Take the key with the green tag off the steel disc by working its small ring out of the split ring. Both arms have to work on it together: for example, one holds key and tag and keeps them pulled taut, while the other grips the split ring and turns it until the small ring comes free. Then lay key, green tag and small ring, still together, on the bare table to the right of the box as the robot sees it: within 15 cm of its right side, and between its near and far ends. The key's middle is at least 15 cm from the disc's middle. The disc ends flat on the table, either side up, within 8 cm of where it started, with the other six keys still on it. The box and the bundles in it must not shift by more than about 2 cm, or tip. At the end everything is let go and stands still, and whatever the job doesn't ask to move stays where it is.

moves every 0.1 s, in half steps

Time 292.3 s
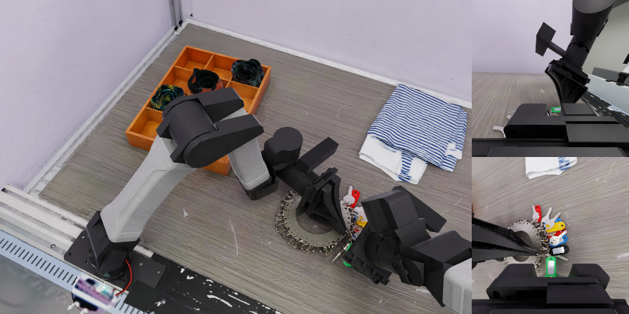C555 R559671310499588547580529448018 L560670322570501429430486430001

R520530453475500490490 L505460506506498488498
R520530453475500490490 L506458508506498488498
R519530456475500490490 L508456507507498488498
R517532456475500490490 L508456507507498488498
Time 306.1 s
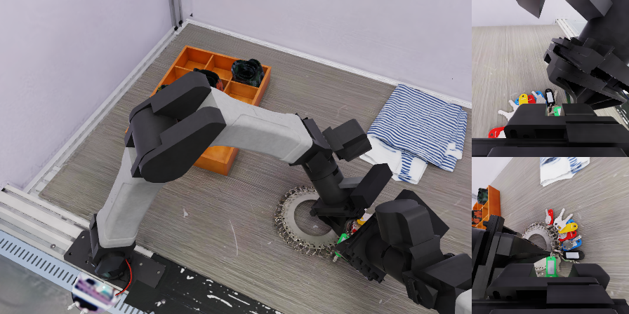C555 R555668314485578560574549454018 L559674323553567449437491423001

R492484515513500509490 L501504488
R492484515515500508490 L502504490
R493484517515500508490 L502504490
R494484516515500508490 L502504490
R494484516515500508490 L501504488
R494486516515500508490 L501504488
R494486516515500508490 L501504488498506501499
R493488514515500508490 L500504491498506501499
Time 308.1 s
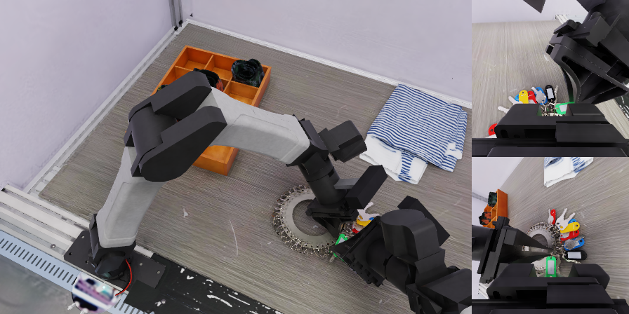C555 R554668314481573565572556458018 L558676324554567449437492423011

R516522481 L501494488464504471500
R516522481 L501494488461504470500
R517524481 L501494488461502470500
R519524480 L501494488461502470500
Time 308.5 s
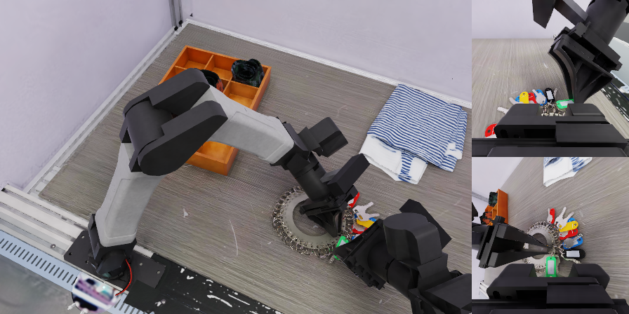C555 R555669312480573566571557458018 L557676324563550440436490424011

R519526480 L499496489461504470500
R521528479 L500496491459504471500
R521528479 L501498493459504471500
R521530479497502495490 L500498491463506473500
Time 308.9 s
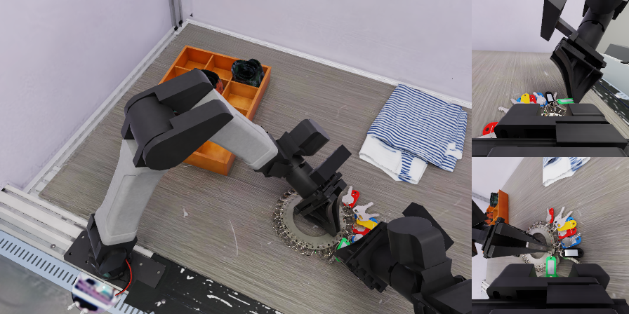C555 R555669312479572566570558459018 L557676325570531435436487424011

R521530479497502495490 L500498491469506477500
R520530482497500493490 L497498490478508486500
R518528482495500494490 L497498490485508492500
R519528484495500494490 L495500489489508496500
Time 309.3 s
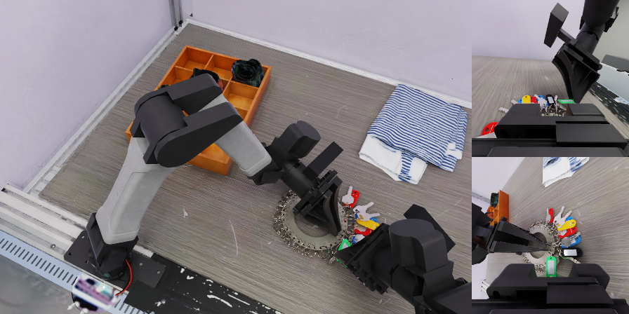C555 R555669311479572567570558459018 L558676325572522434436485425011

R516528483495502494490 L493500490492508497500
R516528483495502494490 L492502488492510497500
R516528483495500494490 L492502488492510497500
R516528483496500495490 L492502488494510496500
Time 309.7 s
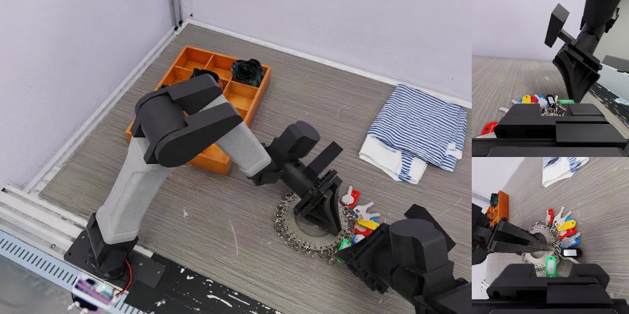C555 R556669311480572567570558459018 L558676325573521435437485424011

R516528483496500495490 L492502488494510496500
R516528483495500494490 L492502488494510496500
R516530483495502494490 L490502489494510496500
R516530483495502494490 L490502489494510496500
R516530481495500494490 L490502489494510496500
R516528481495500494490 L490502489492510497500
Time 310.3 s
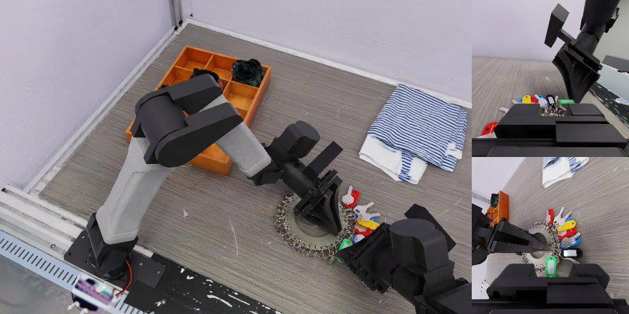C555 R556669311480571567570558459018 L558675325573521435436485424011

R516530481495500494490 L490502489492510497500
R516530481495500494490 L492502488492510497500
R516530481495500494490 L492502488495510498500
R516530481495500494490 L492502488495508498500
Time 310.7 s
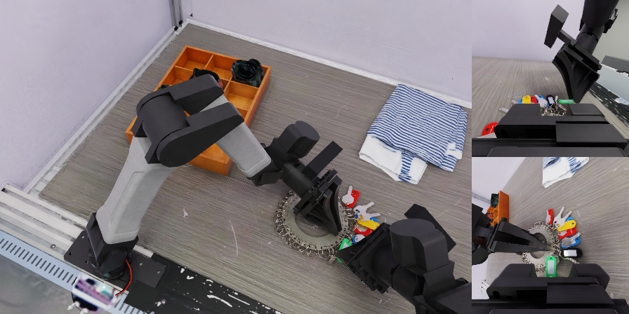C555 R556669311480571567570558459018 L558675325573520434436485425011

R516530481493500495490 L490502489495508498500
R514528482493500495490 L490502489493508499500
R513524485494502496490 L492502488493508499500
R509520487494500496490 L492500488493510499500
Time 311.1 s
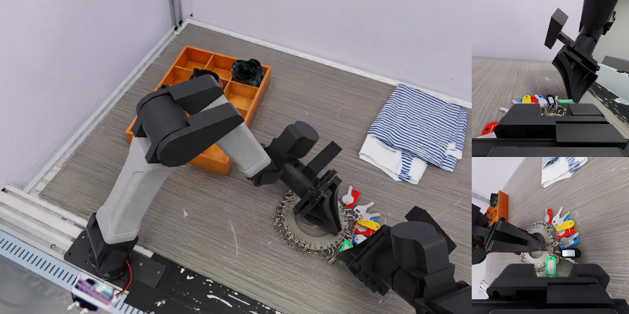C555 R556670311480571567571558460018 L558676325573520434436485424011

R509520487494500496490 L492500488495510498500
R509520487494500496490 L492500488495510498500
R509520487494500496490 L492500488495510498500
R509520487494502496490 L492500488495510498500
R511520486494502496490 L491500486495510498500
R509520487492502497490 L492500488495510498500
R510522484492502497490 L491500486495510498500
R509522487492502497490 L489500485495510498500
R509522487492502497490 L487498482495510498500
R508522485492502497490 L483498479495510498500
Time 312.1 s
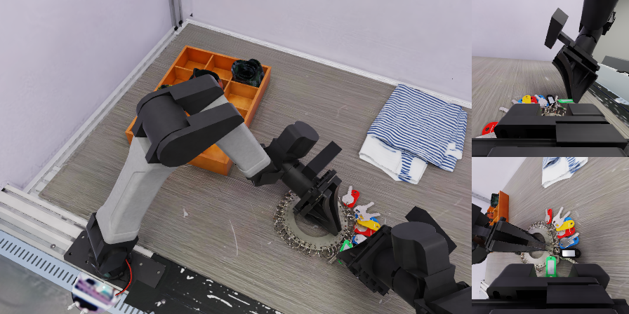C555 R556670311480571568571558460018 L558676325573520435436485424011

R511522486492502497490 L484496476493510499500
R509522487492502497490 L483496475494510501500
R509520487492500497490 L487496473492510502500
R508520485492500497490 L490496469492510502500
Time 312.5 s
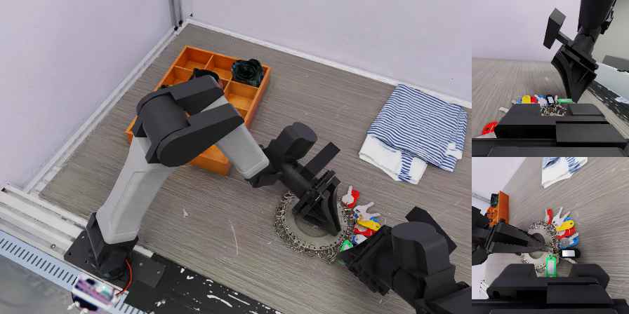C555 R557670311480571568571558460018 L558676325573520435436487424011

R508520485492500497490 L493494468492508502500
R509520487493502495490 L496494469493508503500
R509520487493502495490 L498494468493510503500
R508520485492500497490 L498494468495510503500
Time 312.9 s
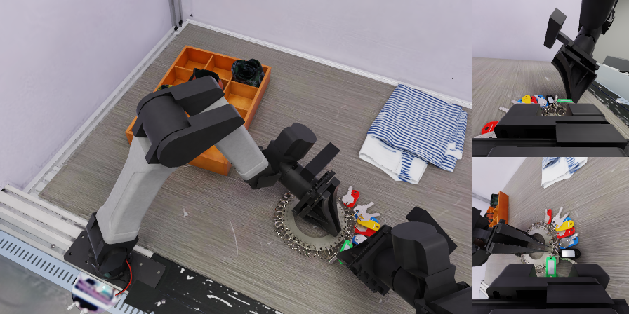C555 R557670311480571568571558460018 L558676325574520435437486424011

R509520487492502497490 L498494468494510501500
R508520485492500497490 L497494470494510501500
R508522485491500495490 L495494471494510501500
R508520485492500497490 L495494471494512501500
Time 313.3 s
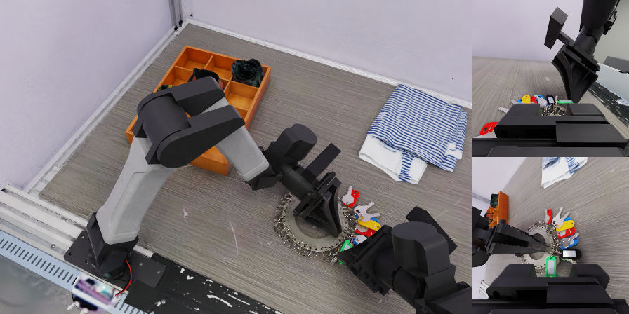C555 R557670311480571568571558460018 L558676324574520436438485423011

R508520485492500497490 L495494471494512501500
R508520485491500495490 L493494472494512501500
R508522485493502495490 L493494472494512501500
R508520485493500495490 L493494472494512501500
R508520485492500497490 L493494472494512501500
R509520487492502497490 L493494472494512501500
R508520485492500497490 L494494474494512501500
R508520485492500497490 L493494477496510500500
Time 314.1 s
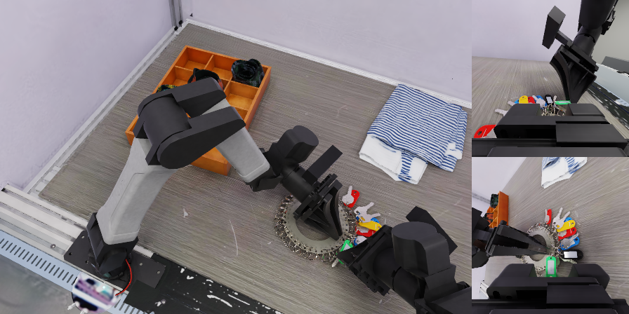C555 R557670311480571568571558460018 L558676322573520434436485425011

R508520485492500497490 L495494485496508500500
R508520485493500495490 L496494491496506500500
R508520485493500495490 L494496492497506499500
R508520485491500495490 L494494492497506499500
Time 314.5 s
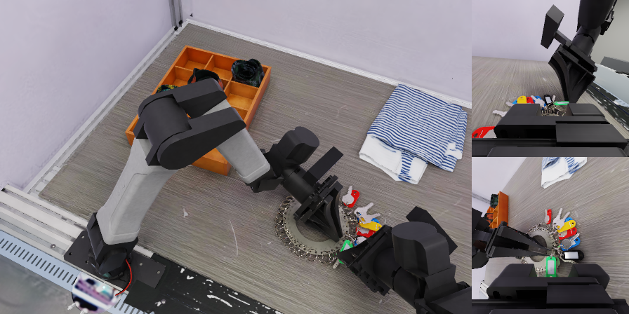C555 R557670311480571568571558460018 L558676322572520434436484425011

R508520485492500497490 L495496494497506499500
R508520485492500497490 L495496494497506499500
R508520485492500497490 L495494494497506499500
R508520485493500495490 L495494494497506499500
R508522485493500495490 L495496494497506499500
R508522485491500495490 L497494493497506499500
R508520485492500497490 L497494493497506499500
R508520485492500497490 L495494494497506499500
R508520485492500497490 L495494494497506499500
R508520485493500495490 L495494494497506499500
R508520485493500495490 L497494493497506499500
R508520485491500495490 L497494493497506499500
R508520485492500497490 L497496495
R507520486492500497490 L498496496
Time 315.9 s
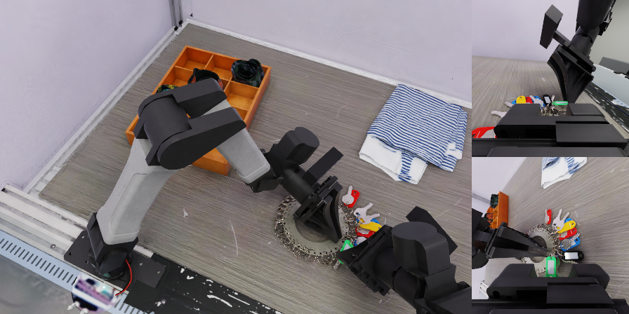C555 R557670311480571568571558460018 L558676321571519433435483426011

R507520486492500497490 L498496496
R508520485493500495490 L498496496
R508520485493500495490 L499494498
R508520485492500497490 L499492498
R508520485492500497490 L498490496
R507520486492500497490 L499484498
R508520485493500495490 L499478498
R508520485493500495490 L503474496
R508520485492500497490 L505472496
R508520485492500497490 L509472491
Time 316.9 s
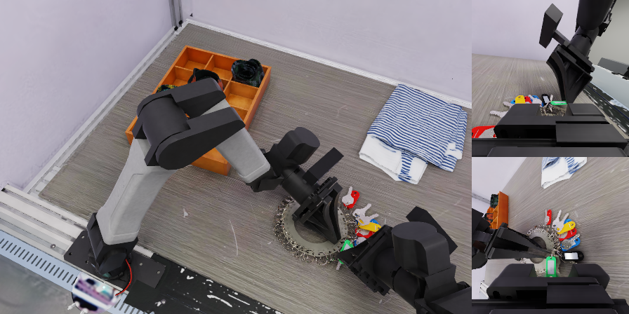C555 R557670311480571568571558460018 L557676320571520432435481427011

R507520486492500497490 L513472489502502495500
R508520485493500495490 L517472490503502492500
R508520485493500495490 L521474492503500492500
R508520485492500497490 L521474499505498491500
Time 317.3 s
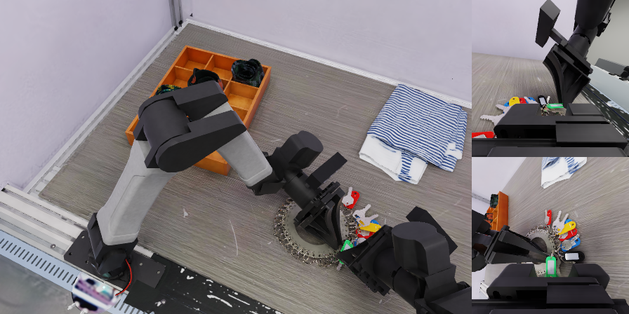C555 R557670311480571568571558460018 L557676317569520430434478428011

R508520485492500497490 L522474505506496490500
R507520486492500497490 L520474506506498488500
R508520485494500496490 L519474507506498488500
R508520485494500496490 L519474507506498488500
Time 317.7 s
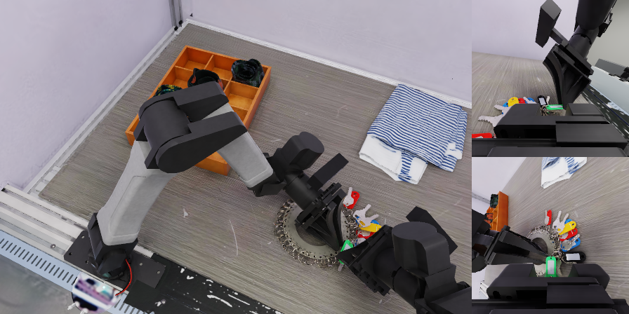C555 R557670311480571568571558460018 L558675317569520430434478428011

R508520485494500496490 L518474509507498488500
R507520486492500497490 L518474509507498488500
R507520486492500497490 L518474509507498488500
R507520486492500497490 L518474509507498488500
R507518488494500496490 L518474509507498488500
R507518488494500496490 L518474509507498488500
R507518488494500496490 L516474510507498488500
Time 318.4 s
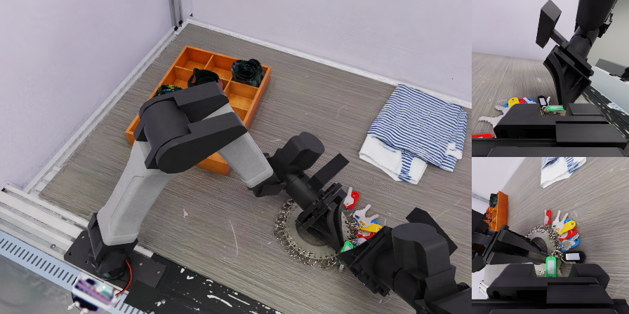C555 R557670311480571567571558460018 L558675317569520431434478428011

R506518488494500496490 L516476510506498488500
R506516488494500496490 L513478509505500491500
R504514489494500496490 L511480508503500492500
R505512491495500498490 L508482507504500494500
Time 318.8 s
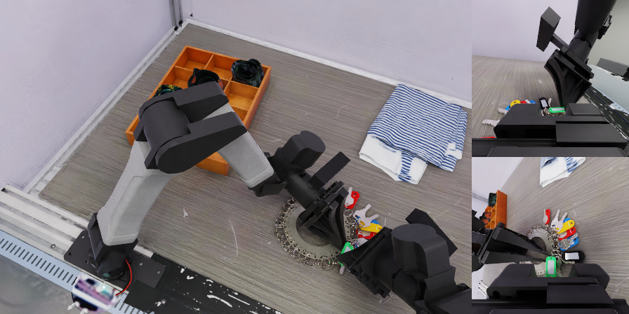C555 R557671310480572567571558459018 L559674317570519431434481427011

R505512491495500498490 L507484505504500494500
R505512491495500498490 L504486505
R505512491495500498490 L505486506
R505512491495500498490 L505484506502500495500
R505512491495500498490 L505486506
R504510494 L504486505
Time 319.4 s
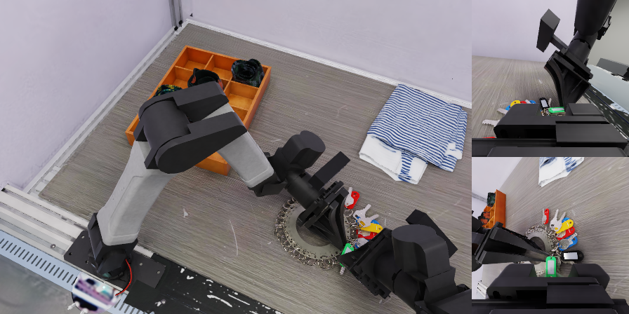C555 R557671310481572567571557459018 L559674317570519431434481427011

R502508495 L504486505
R502506495 L505486506
R502506495 L504486505
R502506495 L504486505
R502506495 L504486505
R502506495 L503486507
R502506495 L501486511
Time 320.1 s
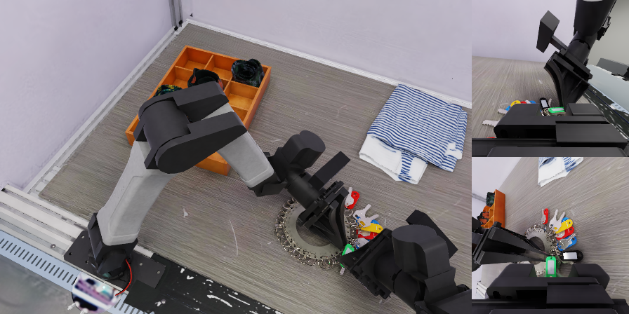C555 R558672310481572566571557459018 L559674317570519431434481427011

R500504496 L498486514
R498500496 L493486519
R495492498 L492488520
R493486499 L490490520
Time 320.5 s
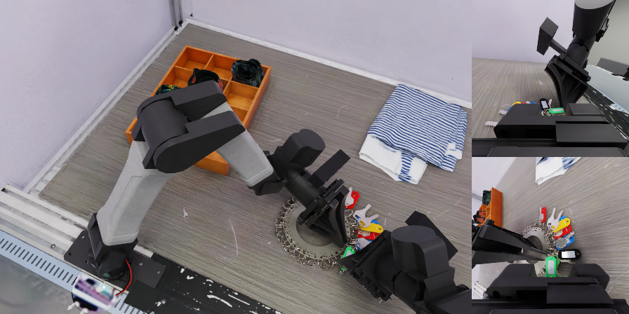C555 R558673309482574565572555457018 L559673318571519432434482427011

R490480503 L490492520501502497506
R487472506 L494492516501502497506
R485462510505502502490 L497490512
R485456514508502503490 L501488511
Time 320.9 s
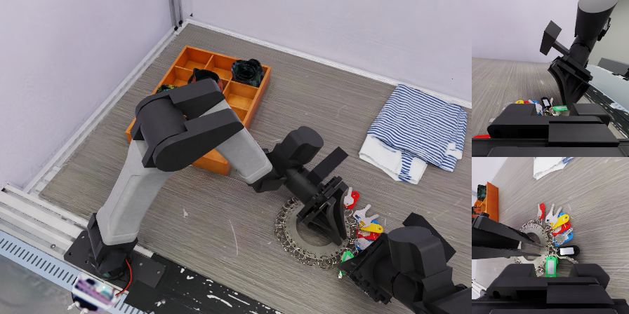C555 R557673307482576562573553457018 L559673319571519432434482427018

R486458518509504505490 L499490512
R490462516508506503490 L499490512
R492468515508504503490 L496492511
R492470515508504503490 L495494509
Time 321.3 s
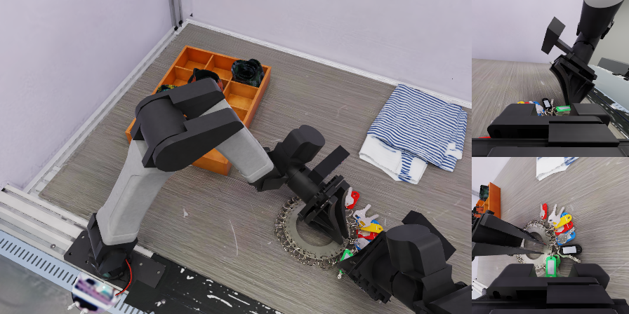C555 R557671307482576562573553457018 L560672320571519432434483427018

R493470519509504505490 L495494509
R493470519509504505490 L495494509
R493470519509504505490 L495494509
R491470518509504505490 L495494509
R491470518509504505490 L495494509
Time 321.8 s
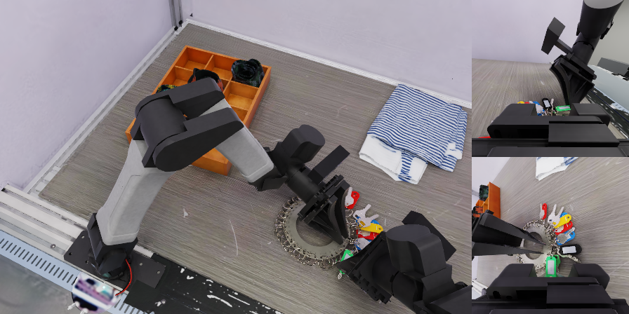C555 R557671307482576562573553457018 L559672320571519432434483427018

R493470519509504505490 L495494509
R493470519509504505490 L496496506
R493470519509504505490
R491470518509504505490
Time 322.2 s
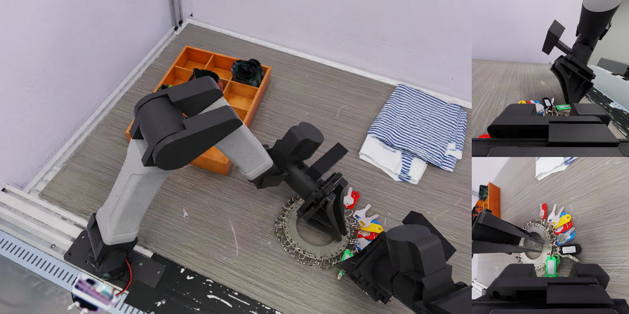C555 R557671307482576562573553457018 L559672321571518432434483427018

R491470518509504505490
R492470520509504505490
R493470519509504505490
R493470519509504505490
R492470520509504505490
R492470520509502505490
R492470520511504504490
R492470520509504505490
R492470520509502505490
R492470520509504505490
R491470518509502505490
R491470518509502505490
R492470520509504505490
R491470518509502505490
R489466519509502505490
R490462520509504505490
R485456520509504505490
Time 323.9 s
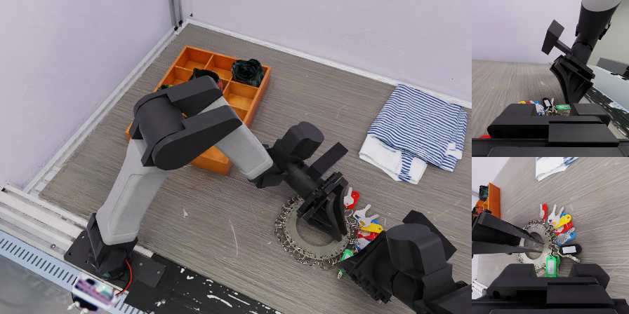C555 R557671307482576562573553456018 L559672321570518431433483427018

R484454521509504505490
R481454520509504505490
R483454519508504503490
R484458519508504503490
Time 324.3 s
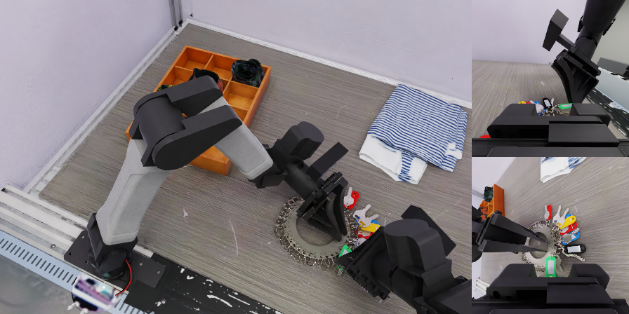C555 R555667308481576562573553457018 L559672321570518431433483427018

R487460519508504503490
R490466520508504503490
R492468520509504505490
R492470520509504505490
